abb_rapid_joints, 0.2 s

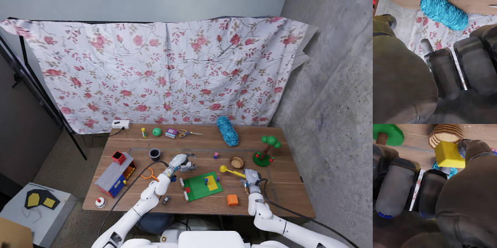R joints -70 -79 -22 -148 0 -63 -22, 470 -291 145, 36 6 -93, -78 56 -27, 14, tips -53 -157 226, -53 -179 227, -26 -142 131, -7 -150 124, 12 -154 121. L joints 52 46 31 -120 12 10 3, 525 4 214, 17 -76 -63, 98 9 16, 41, tips -56 140 228, -57 193 228, -20 146 129, -1 149 124, 18 153 119. Camera -65 66 1251, 66 -1 -75, 0 -100 0
T_ROB_R: MoveAbsJ [-70.1,-79.4,-21.8,-148.0,0.4,-63.5,-22.3], vmax, fine, tool0;
T_ROB_R: g_MoveTo 13.7;
T_ROB_R: Set_thumb [-53.0,-157.1,226.3];
T_ROB_R: Set_index [-53.0,-178.8,227.1];
T_ROB_R: Set_middle [-25.6,-142.5,130.9];
T_ROB_R: Set_ring [-6.9,-150.4,123.7];
T_ROB_R: Set_little [12.2,-154.4,120.7];
T_ROB_L: MoveAbsJ [51.5,46.0,30.6,-120.4,12.0,9.8,3.3], vmax, fine, tool0;
T_ROB_L: g_MoveTo 41.4;
T_ROB_L: Set_thumb [-55.6,140.1,227.8];
T_ROB_L: Set_index [-57.0,192.5,228.2];
T_ROB_L: Set_middle [-20.4,145.7,129.2];
T_ROB_L: Set_ring [-1.1,148.9,123.6];
T_ROB_L: Set_little [18.0,153.4,118.6];

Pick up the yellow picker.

T_ROB_R: MoveAbsJ [-59.3,-78.1,-31.6,-149.0,-13.0,-64.1,-8.9], vmax, fine, tool0;
T_ROB_R: g_MoveTo 0.0;
T_ROB_R: Set_thumb [-53.1,-156.9,226.4];
T_ROB_R: Set_index [-52.8,-178.3,227.0];
T_ROB_L: MoveAbsJ [48.5,45.8,34.8,-125.1,17.8,16.0,-0.1], vmax, fine, tool0;
T_ROB_L: g_MoveTo 40.6;
